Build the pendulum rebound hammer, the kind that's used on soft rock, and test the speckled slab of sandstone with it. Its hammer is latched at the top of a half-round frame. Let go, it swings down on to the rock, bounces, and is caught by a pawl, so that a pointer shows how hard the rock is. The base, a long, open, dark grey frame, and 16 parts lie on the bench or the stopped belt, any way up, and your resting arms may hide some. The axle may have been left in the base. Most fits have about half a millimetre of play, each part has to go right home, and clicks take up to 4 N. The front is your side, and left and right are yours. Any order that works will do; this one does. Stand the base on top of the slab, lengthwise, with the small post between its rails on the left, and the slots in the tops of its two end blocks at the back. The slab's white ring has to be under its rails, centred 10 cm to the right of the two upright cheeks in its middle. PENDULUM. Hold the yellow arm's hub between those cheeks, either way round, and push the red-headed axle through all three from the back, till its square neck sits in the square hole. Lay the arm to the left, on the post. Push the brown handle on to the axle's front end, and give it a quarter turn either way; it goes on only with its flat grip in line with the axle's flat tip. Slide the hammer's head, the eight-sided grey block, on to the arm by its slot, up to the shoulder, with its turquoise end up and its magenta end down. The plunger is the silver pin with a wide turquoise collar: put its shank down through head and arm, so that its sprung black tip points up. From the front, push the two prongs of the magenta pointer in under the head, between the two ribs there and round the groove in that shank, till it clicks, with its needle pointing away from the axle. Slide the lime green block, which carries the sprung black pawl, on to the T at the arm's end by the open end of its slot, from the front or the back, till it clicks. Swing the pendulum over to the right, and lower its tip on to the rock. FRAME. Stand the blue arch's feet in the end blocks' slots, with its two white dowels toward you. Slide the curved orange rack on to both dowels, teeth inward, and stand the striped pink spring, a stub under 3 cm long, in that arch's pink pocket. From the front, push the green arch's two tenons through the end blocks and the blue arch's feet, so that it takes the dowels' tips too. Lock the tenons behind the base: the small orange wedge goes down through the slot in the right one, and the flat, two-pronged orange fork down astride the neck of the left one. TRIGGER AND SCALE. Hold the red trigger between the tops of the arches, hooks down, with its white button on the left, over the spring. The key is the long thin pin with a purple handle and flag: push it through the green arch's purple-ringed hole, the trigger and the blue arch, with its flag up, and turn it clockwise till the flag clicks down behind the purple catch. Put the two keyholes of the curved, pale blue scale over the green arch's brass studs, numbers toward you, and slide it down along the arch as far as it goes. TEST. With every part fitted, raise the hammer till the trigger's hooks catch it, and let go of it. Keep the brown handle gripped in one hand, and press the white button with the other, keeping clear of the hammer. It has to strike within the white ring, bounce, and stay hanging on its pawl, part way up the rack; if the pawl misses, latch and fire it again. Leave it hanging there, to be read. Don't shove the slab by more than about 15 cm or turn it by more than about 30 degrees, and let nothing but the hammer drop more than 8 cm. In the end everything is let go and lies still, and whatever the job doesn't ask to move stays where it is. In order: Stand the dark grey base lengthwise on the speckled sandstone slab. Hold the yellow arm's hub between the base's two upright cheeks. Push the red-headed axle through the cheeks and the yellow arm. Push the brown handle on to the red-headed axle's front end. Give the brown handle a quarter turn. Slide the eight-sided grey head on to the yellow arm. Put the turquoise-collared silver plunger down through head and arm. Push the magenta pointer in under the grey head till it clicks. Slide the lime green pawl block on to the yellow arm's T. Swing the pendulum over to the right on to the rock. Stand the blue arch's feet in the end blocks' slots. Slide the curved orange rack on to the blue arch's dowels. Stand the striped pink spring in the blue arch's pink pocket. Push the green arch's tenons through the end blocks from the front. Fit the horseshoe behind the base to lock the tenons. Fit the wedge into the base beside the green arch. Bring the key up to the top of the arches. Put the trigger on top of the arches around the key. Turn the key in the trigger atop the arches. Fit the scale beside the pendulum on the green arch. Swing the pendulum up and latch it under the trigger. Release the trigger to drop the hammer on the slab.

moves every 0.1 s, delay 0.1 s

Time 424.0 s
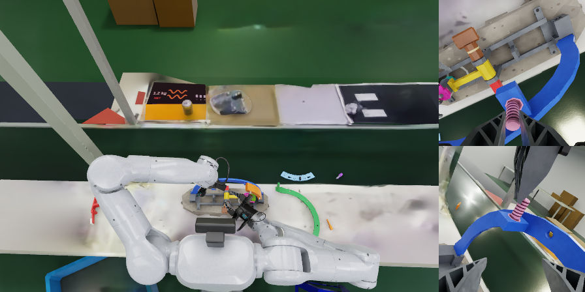C557 R501769363432514572559451564044e609729285 L487761372510597524412498548011e413665339

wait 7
L499500501
L499502501
L500504500
L500505499
L500505499
L500505499
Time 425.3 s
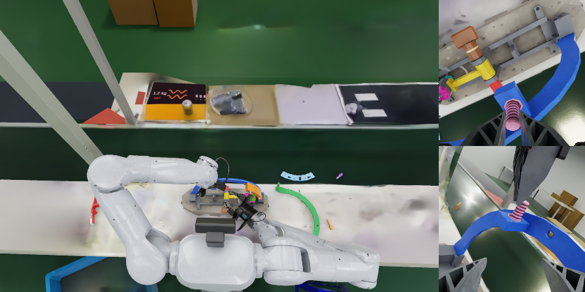C557 R501769363432514572559451564044e609729285 L487763373511597524412498547011e413665339

L500505499
L500504499
L500502499
hold
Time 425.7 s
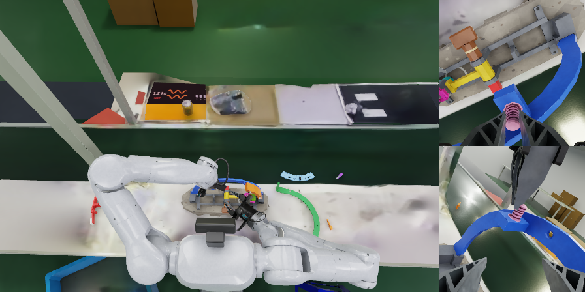C557 R501769363432514572559451564044e609729285 L487764373510597524412498547011e413666339

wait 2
L500501499500500500514
L500501499500500500509
L500501499500500500506
hold
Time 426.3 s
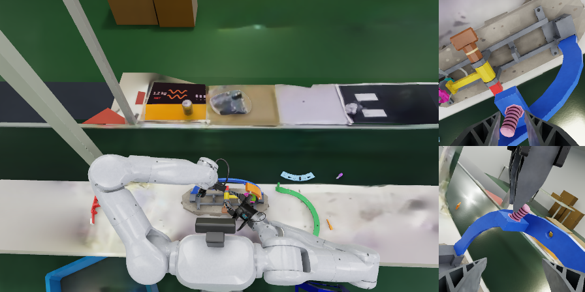C557 R501769363432514572559451564044e609729285 L487764372510597524412498548019e414666339

hold
hold
R501503495501497498500 L499494499
R503507491502494497500 L499488498
R505509489502494496500 L499484498
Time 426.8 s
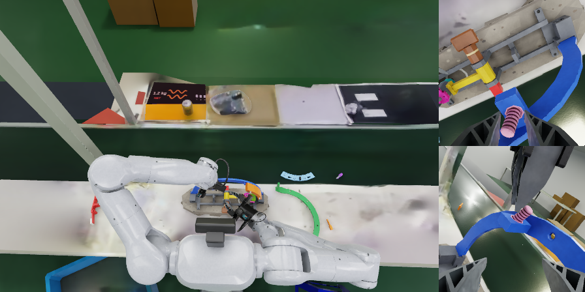C557 R501770361430513570555449566044e609728285 L487762371510597523412498547019e413665338

R503513490502493495500 L499485498
R500514490503492495500 L499486498
R500515492503492494500 L499486498
R499512493502493495500 L499488499
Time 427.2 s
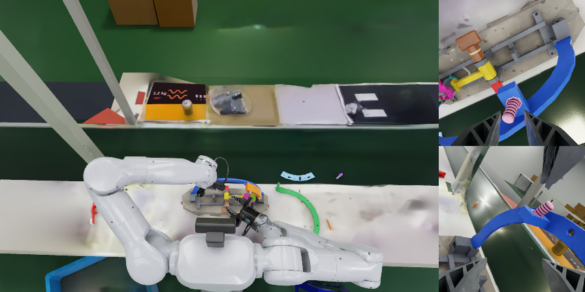C557 R501775357423516562544442569044e610725285 L486757370510597523412498547019e412663336

R501511494502493496500 L500493500
R501513493503492495500 L500497500
R502515493503492494500
R501513493502493495500
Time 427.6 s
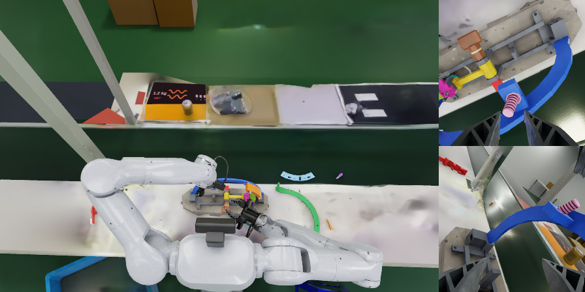C557 R501780354418519554532437571044e610725285 L486756370510597524412498547019e411662335

R502512494502493496500
R503512493502493495500
R504513493503493495500
R504513493503493495500
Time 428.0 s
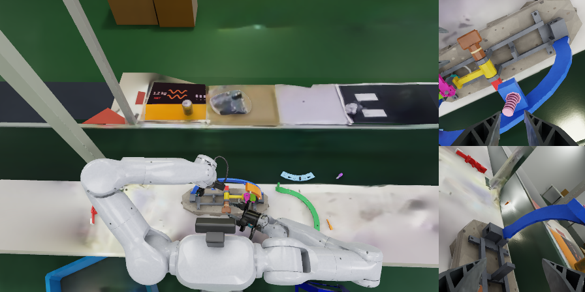C557 R502784352414523546521433571044e610725286 L486756370510597524412498547019e411662335

R506514494502493495500
R506512493501493495500
R506513493502493495500
R507513493502493494500
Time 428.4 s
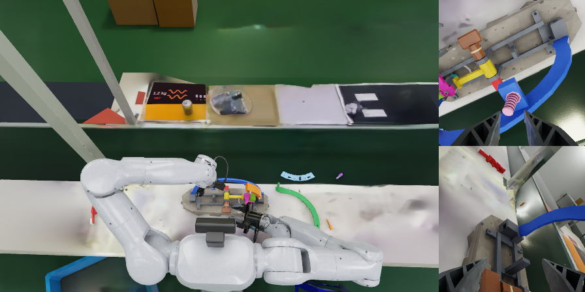C557 R504790349412528538508430571044e610725286 L486755370510597524412498547019e411662335

R505509496501495496500
R505507496501495497500
R507510495501494496500
R509512495502494495500
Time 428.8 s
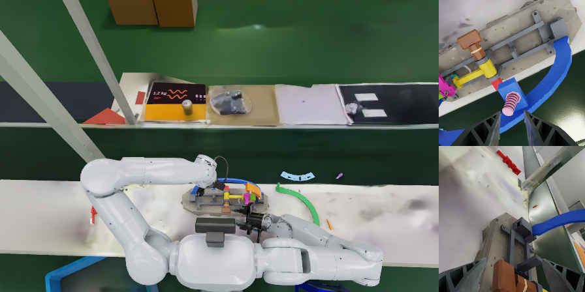C557 R506794347411532531498429570044e610725287 L486755370510597524412498547019e411662335

R509512495502494494500
R508510496501495496500
R509508497501495496500
R510510496501494495500
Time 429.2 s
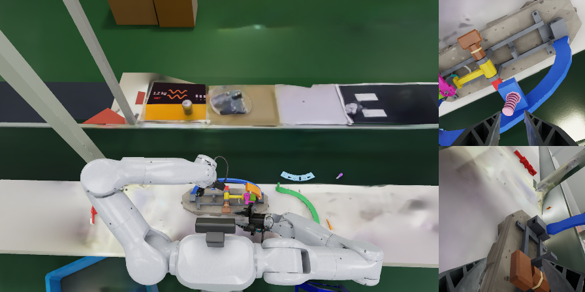C557 R509798345411537525488428568044e610725287 L486755370510597524412498547019e411662335

R511510496502494495500
R512510497502494495500
R511509497501495495500
R511509498501495495500
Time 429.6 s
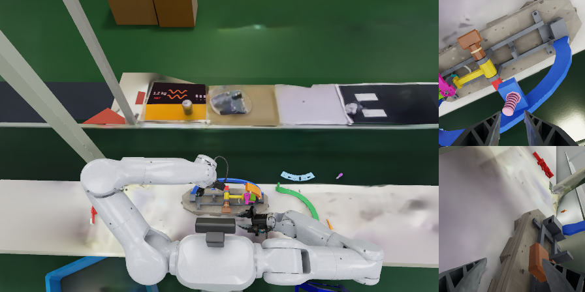C557 R513802343411543518478427565044e610724287 L486755370510597524412498547019e411662335

R512509497501494495500
R513509498502495495500
R513508498502495495500
R513508497501494495500
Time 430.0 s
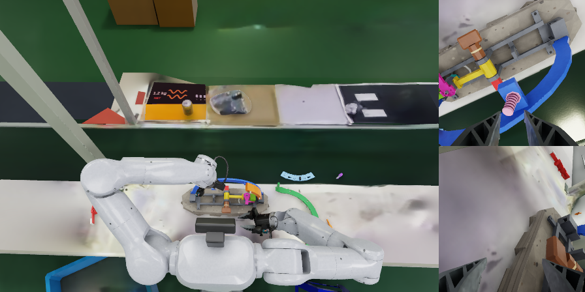C557 R517805341413549512468428562044e610724288 L486755370510597524412498547019e411662335

R509505499501496497500
R509505500501497497500
R512506498501496496500
R514507499501495495500
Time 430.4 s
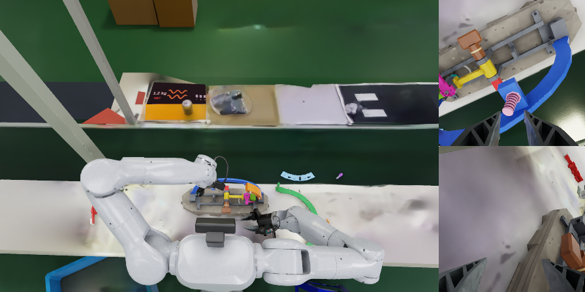C557 R521808340415553507461429559044e610724288 L486755370510597524412498547019e411662335

R515508499501495494500
R514507500501495495500
R511505499501496496500
R512505500501497496500
